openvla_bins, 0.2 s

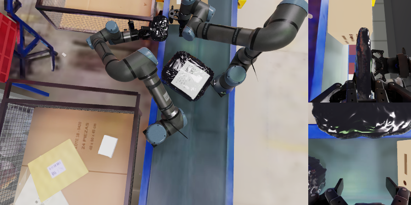R 187 -504 1236, 1 17 98, 11 -98 17, 88. L 1 -503 1239, 98 -20 3, 0 -17 -99, 31. Camera 1662, 0 -17 -99

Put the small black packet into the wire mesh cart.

128 128 128 128 128 128 255 128 128 128 128 128 128 0
